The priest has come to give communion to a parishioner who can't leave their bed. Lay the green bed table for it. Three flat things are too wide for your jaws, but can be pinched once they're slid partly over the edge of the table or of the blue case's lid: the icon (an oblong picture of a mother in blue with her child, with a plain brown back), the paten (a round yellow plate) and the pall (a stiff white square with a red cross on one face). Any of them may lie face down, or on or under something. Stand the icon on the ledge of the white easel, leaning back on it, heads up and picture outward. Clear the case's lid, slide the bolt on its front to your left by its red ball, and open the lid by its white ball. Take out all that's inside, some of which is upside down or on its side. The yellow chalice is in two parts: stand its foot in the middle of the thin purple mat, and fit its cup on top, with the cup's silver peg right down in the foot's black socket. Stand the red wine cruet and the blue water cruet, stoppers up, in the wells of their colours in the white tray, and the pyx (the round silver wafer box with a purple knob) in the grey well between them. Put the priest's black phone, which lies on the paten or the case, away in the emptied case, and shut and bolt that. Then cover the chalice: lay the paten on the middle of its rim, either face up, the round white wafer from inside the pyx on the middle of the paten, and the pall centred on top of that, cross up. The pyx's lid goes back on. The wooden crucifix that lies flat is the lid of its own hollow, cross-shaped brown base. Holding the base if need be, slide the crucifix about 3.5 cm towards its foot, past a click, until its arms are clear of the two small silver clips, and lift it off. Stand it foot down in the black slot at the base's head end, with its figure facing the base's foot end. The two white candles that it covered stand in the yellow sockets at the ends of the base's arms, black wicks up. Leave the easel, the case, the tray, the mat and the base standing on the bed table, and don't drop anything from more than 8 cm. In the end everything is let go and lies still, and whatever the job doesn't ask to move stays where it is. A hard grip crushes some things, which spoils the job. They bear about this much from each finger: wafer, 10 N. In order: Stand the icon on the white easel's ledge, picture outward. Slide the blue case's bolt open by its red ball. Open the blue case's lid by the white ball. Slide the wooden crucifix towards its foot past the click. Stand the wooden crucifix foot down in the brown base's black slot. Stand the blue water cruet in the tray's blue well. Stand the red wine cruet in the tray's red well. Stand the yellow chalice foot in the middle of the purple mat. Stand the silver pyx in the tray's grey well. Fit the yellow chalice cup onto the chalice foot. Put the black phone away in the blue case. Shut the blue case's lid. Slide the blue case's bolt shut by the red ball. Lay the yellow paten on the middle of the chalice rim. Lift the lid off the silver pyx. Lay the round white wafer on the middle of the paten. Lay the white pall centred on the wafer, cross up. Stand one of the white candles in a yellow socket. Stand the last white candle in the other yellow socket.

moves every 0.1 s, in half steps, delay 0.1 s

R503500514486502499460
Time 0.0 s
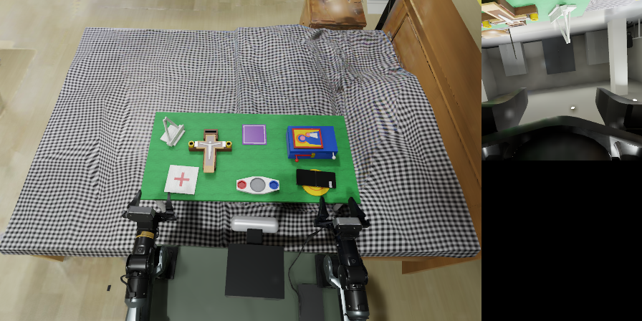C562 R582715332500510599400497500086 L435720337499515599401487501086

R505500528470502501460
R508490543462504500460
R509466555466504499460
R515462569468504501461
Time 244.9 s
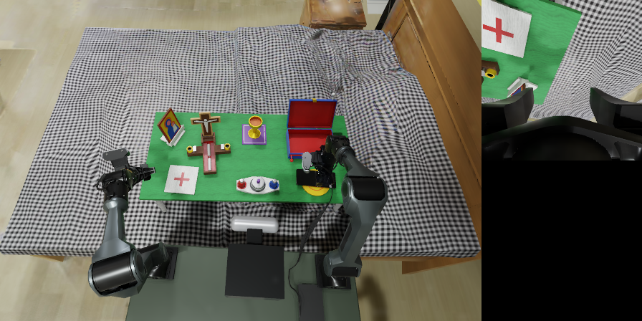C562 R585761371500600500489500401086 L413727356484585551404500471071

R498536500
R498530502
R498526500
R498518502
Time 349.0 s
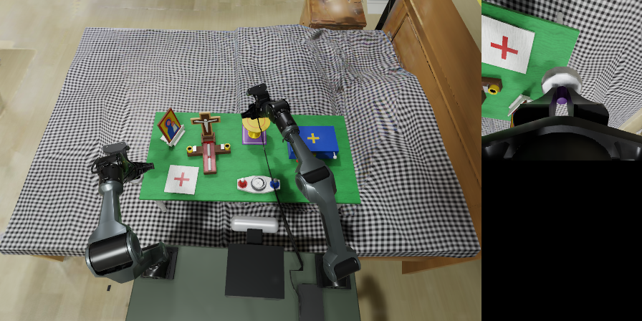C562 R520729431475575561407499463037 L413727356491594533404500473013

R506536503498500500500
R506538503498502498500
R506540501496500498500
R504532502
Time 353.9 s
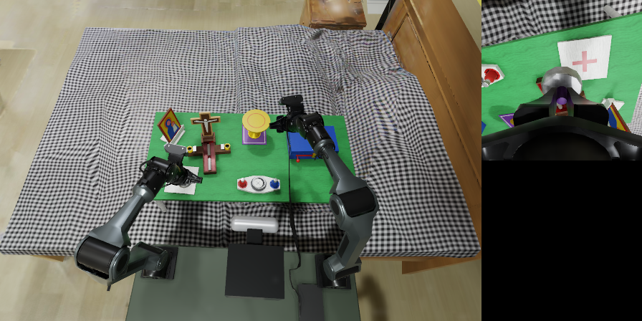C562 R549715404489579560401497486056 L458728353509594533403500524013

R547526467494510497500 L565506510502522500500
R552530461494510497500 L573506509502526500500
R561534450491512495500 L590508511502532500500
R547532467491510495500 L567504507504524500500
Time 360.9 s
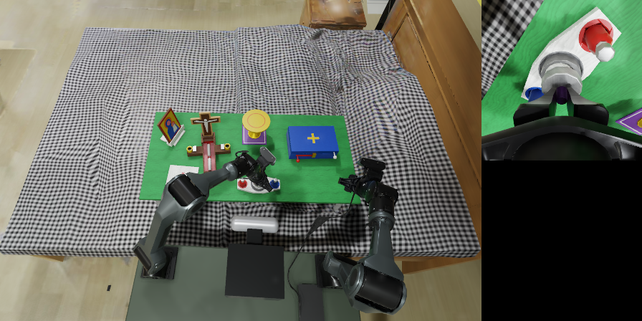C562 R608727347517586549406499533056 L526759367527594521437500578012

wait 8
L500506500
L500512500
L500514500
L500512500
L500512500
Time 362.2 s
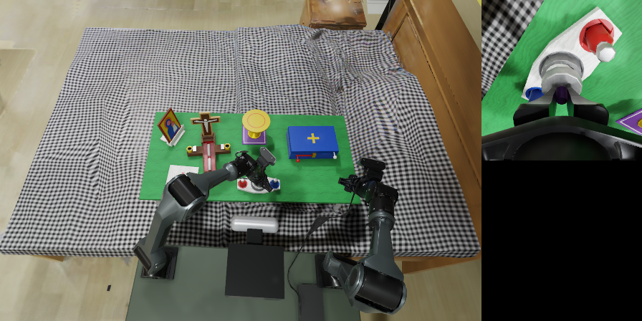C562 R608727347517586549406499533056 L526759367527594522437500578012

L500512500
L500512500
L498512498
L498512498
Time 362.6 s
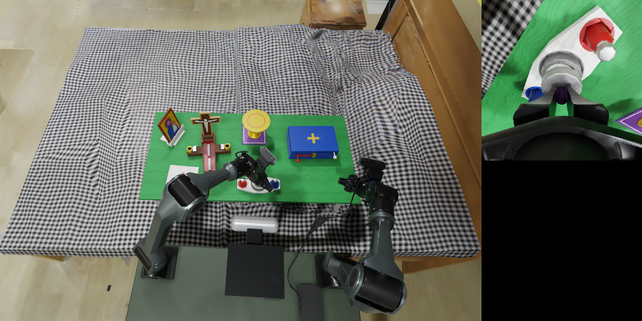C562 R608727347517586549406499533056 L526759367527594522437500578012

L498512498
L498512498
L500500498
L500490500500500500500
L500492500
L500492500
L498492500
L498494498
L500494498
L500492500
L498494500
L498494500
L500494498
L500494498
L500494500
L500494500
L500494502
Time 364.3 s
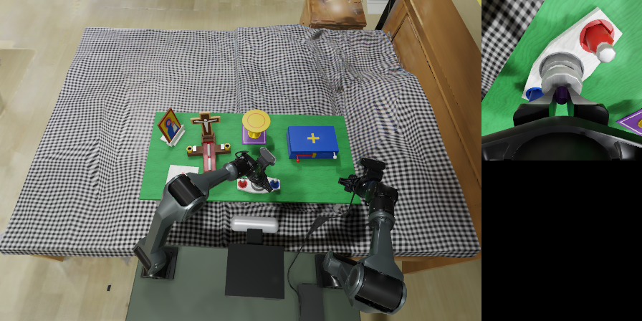C562 R608727347517586549406499533056 L526759367527594521437500578013

L502494502
L502494504
L502496502
hold
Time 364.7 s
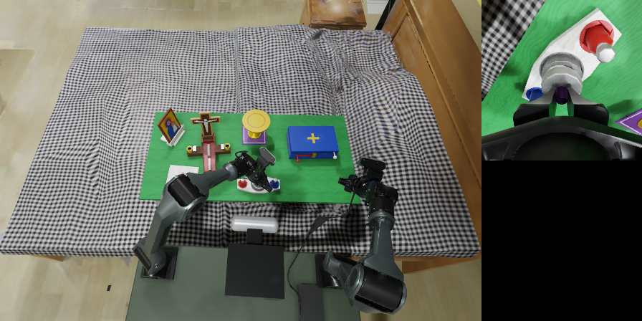C562 R608727347517586549406499533056 L526759366527594521437500578013

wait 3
L502504504
L503506506
L503506506
L501506506
L500508504
L500508504
L500514504
L500520504
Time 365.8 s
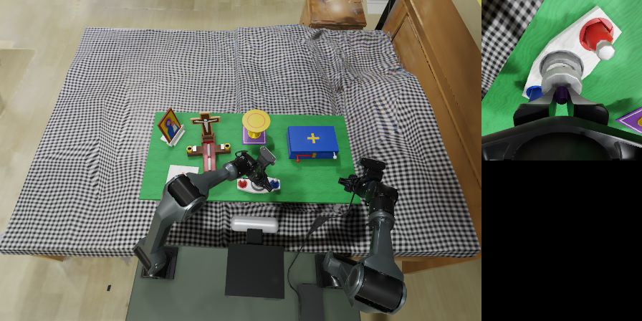C562 R608727347517586549406499533056 L526758367527594522437500578012

L500520504
L498518502
L496516500
L496514500
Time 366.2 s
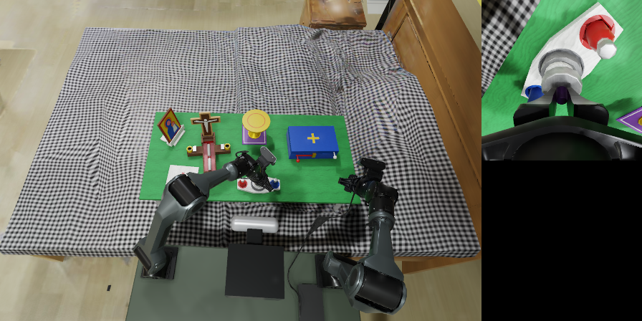C562 R608727347517586549406499533056 L527759367528593522437500578013

L496514500
L496514500
L496514498
L498512498
L498512498
L498512498
L498500498
L500490500500500500500
L500490500
L500492500
L500492500
L500492500
L500492500
L500492500
L498494500
L498494500
L500494500
L500494500
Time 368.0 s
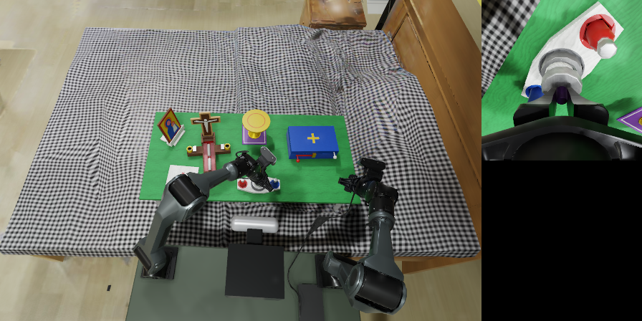C562 R608727347517586549406499533056 L527759367528593522438500578012

L500494500
L500494502
L500494502
L500496502
L500496502
L500496502
L500496502
L500496500
hold
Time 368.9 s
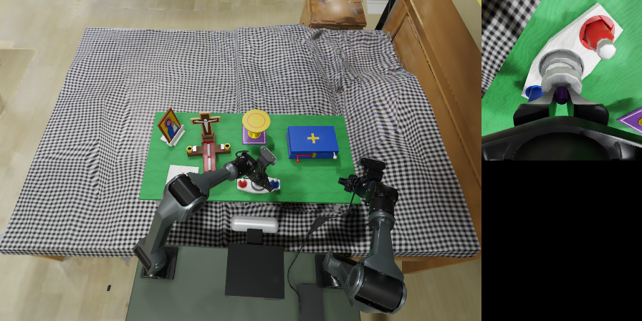C562 R608727347517586549406499533056 L527759367528594522438500578012

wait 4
L502504496
L503508492500500502500
L501508492
L499508494
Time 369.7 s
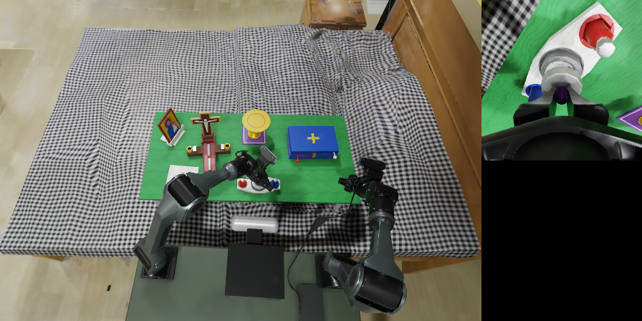C562 R608727347517586549406499533056 L527759367528593522437500578012

L501508494
L502506496
L504510496
L504516496
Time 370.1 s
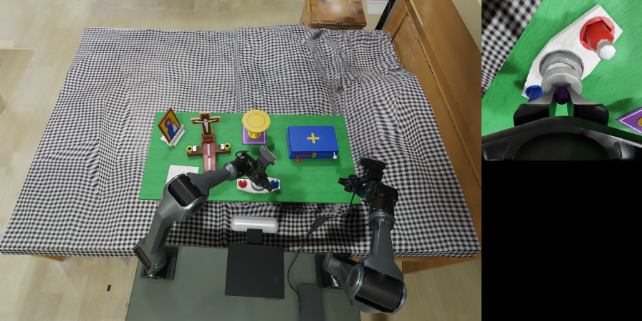C562 R608727347517586549406499533056 L527759367528594522437500578012

L502516496
L502514498
L500514498
L502514498
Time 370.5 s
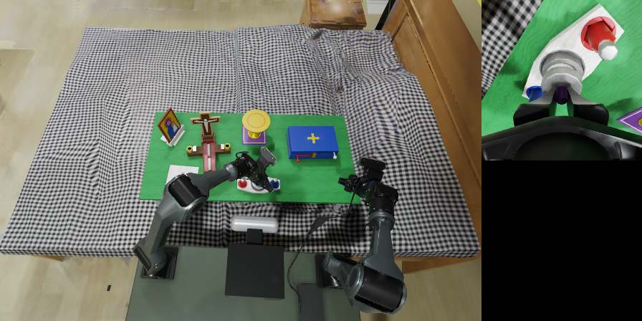C562 R608727347517586549406499533056 L527759367528593522437500578012

L502514498
L500514498
L500514496
L500512496
L500512498
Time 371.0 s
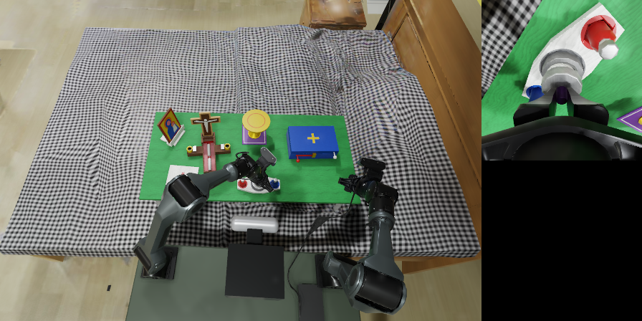C562 R608727347517586549406499533056 L527759367528593523437500578012

L500502498
L500490500500500500500
L500492500
L500494500
L500494500
L500494500
L500494500
L500494500
L500494500
L500494500
L500496500
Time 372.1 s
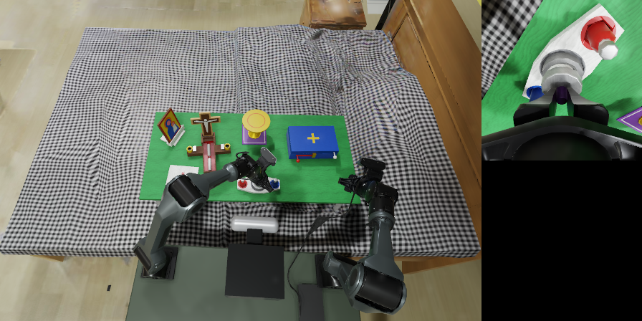C562 R608727347517586549406499533056 L527759367528593523437500578012

L500496500
L500496502
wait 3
L502502504
L503506506498500502500
L502506504
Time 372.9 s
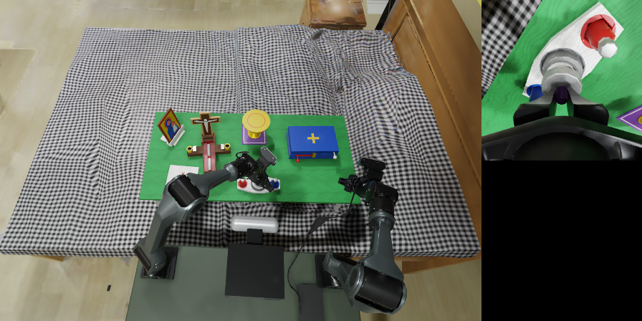C562 R608727347517586549406499533056 L527758367528593523437500578012

L498510502
L496516500
L496518500
L496522500
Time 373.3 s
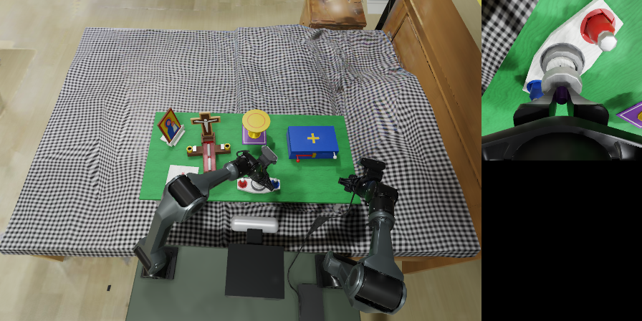C562 R608727347517586549406499533056 L528757367528593523437500578012

L496528500
L496524500
L498518500
L498514502
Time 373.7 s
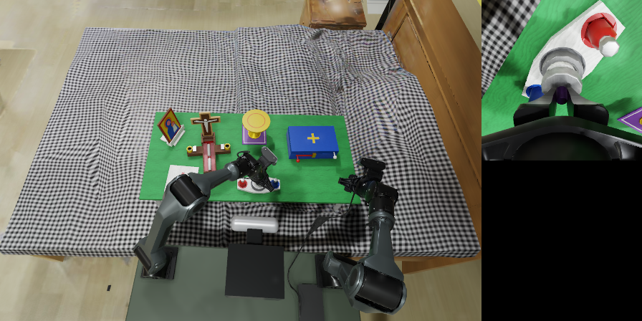C562 R608727347517586549406499533056 L528759367527594522437500578012

L498512502
L498512502
L498514502
L498512500
L498512500
L498512498
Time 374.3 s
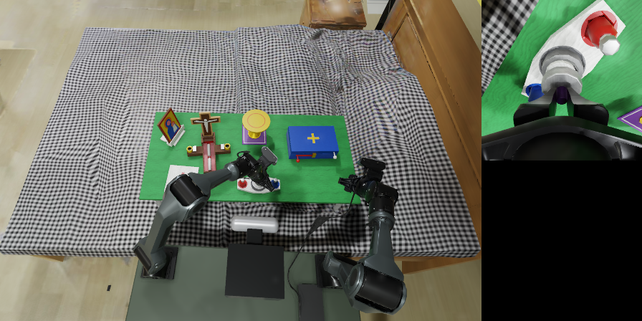C562 R608727347517586549406499533056 L528759368528593523437500578012

L498510498
L498500498
L500490500
L500490500
L500492498
L500492498
L500492498
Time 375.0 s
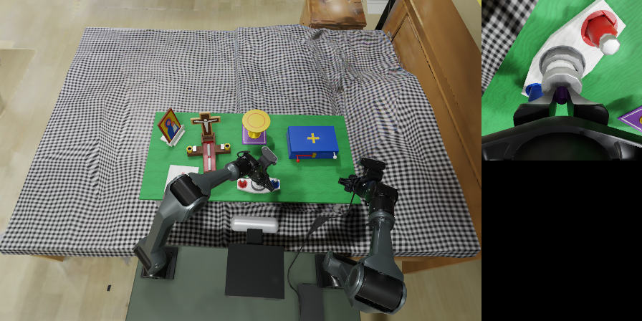C562 R608727347517586549406499533056 L528759368528593523437500578012

L498492500
L498492500
L500492500
L500492500
L502494500
L500496500
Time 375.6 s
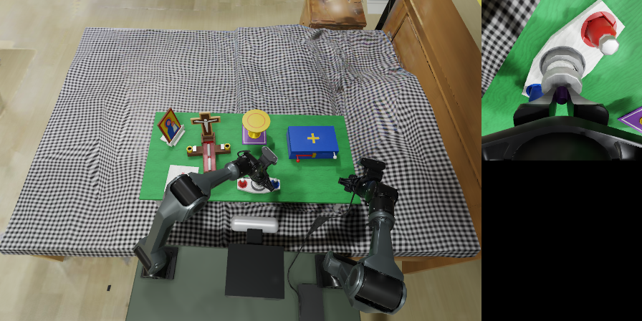C562 R608727347517586549406499533056 L528759367527594522437500578012

L500496500
L500496502
L500496500
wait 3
L496500502
L494506505
L494504505
L494504503
L496502502
hold
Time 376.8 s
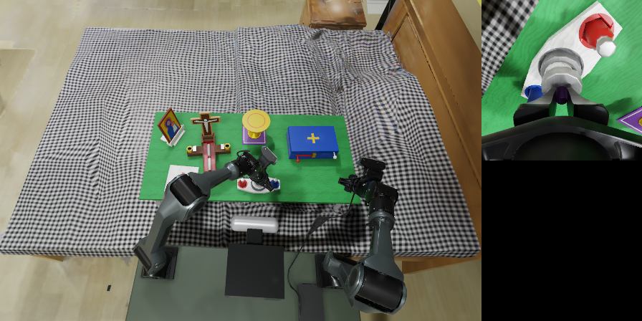C562 R608727347517586549406499533056 L527759368526594522438500578012

L500508502
L500514504
L498514502
L498514502
L498514500
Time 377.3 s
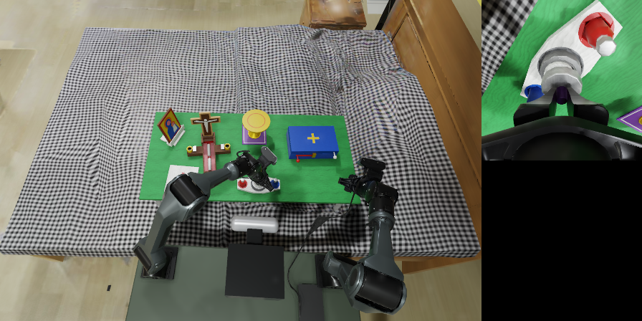C562 R608727347517586549406499533056 L527759368527594522438499578012

L498514500
L498514500
L498514500
L498512500
L498512500
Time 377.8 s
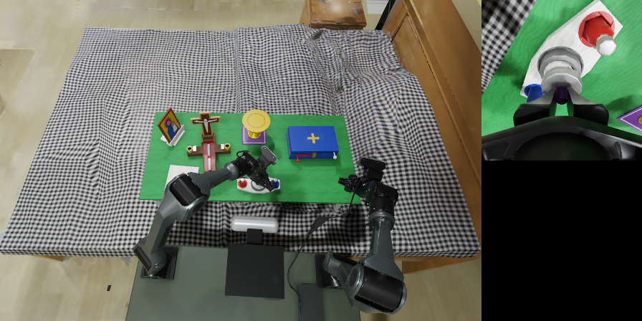C562 R608727347517586549406499533056 L527759368528593523438499578012

L498512500
L498512500
L498500500
L500490500500500500500
L500492500
L500492500
L500492500
L500492500
L500492500
L500492500
L500492500
L500494500
L500494500
L500494500
L502494500
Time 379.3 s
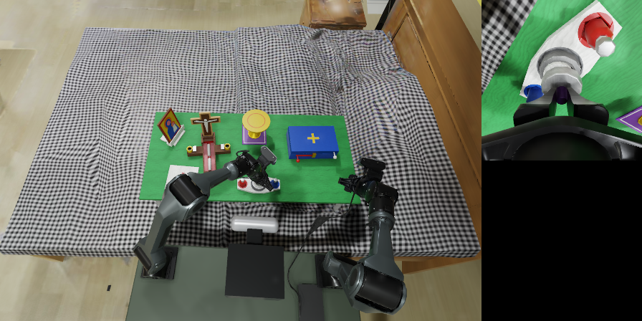C562 R608727347517586549406499533056 L527759368527594522437500578012

L502494500
L502494500
L502496500
L502496500
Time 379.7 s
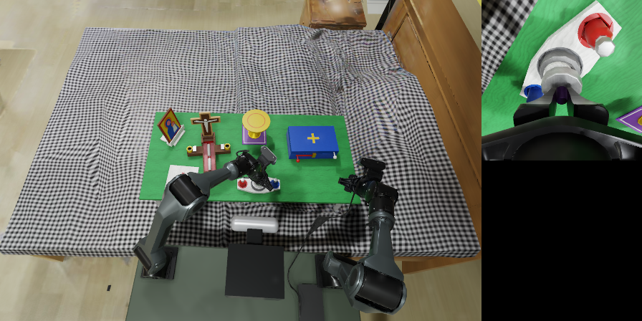C562 R608727347517586549406499533056 L527759368527594522437500578012

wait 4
L502504502
L502508502
L502506502
L502506502
L502506502
L502506502
L502512502
L502518504
L502518504
L502516502
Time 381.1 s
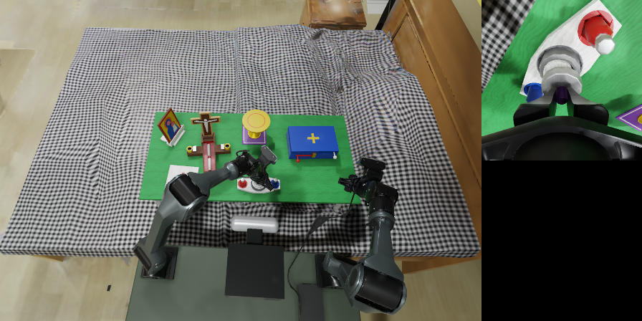C562 R608727347517586549406499533056 L527759368528593523437500578012

L500512500
L500512500
L500512500
L500514500
L500512500
L500512498
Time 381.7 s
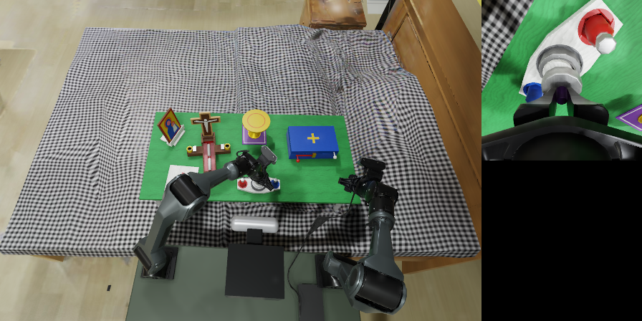C562 R608727347517586549406499533056 L528759369528593523437500578012

L500512498
L498510498
L498500500
L500490500
L500490498
L498492498
L498492496
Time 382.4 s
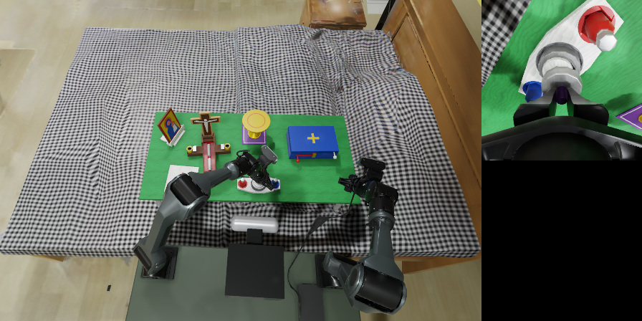C562 R608727347517586549406499533056 L528759369528593523437500578012

L498492496
L498492496
L496492496
L496492496
L498492498
L498492498
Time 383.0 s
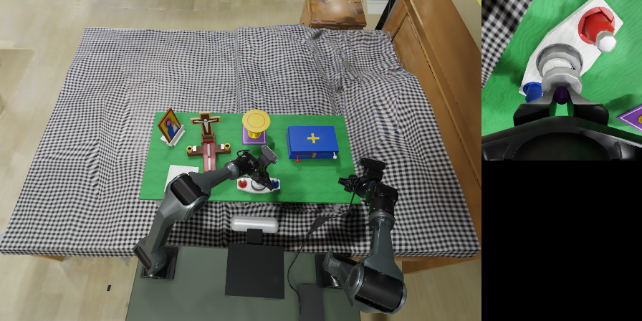C562 R608727347517586549406499533056 L528759369528593523437500578012

L500492500
L500492500
L500494502
L500494502
